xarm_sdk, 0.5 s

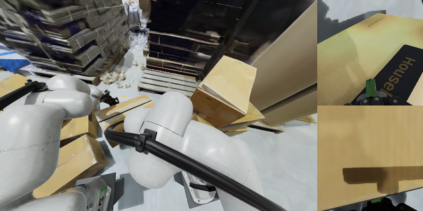R 412 43 343, 36 5 -93, 48 -87 14, 0. L 662 236 343, -2 -66 -75, 37 -70 61, 0. Camera 78 -4 1163, 54 -17 -82, -17 -98 9
right.set_servo_cartesian([412.0, 43.1, 342.6, 171.5, -19.7, 31.7])
right.set_gripper_position(0)
left.set_servo_cartesian([662.4, 236.0, 343.2, 141.1, 15.1, 16.2])
left.set_gripper_position(3)

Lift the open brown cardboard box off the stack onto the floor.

right.set_servo_cartesian([426.0, 50.0, 274.0, 167.8, -21.4, 32.7])
left.set_servo_cartesian([653.3, 224.9, 270.1, 140.9, 15.8, 15.8])
left.set_gripper_position(0)
